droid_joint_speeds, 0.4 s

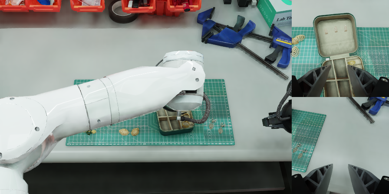R joints -98 6 103 -113 122 58 -31, 450 -353 84, 49 7 -87, 14 -99 0, 27. L joints -12 -86 9 -75 -162 18 75, 532 -92 63, 44 -3 -90, -6 -100 0, 30. Camera 2 0 850, 57 -3 -82, -4 -100 0

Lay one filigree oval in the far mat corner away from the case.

[0.00, 0.00, 0.00, 0.00, 0.00, 0.00, 0.00, 0.67, 0.00, 0.18, 0.03, -0.05, -0.03, -0.16, 0.10, 0.64]
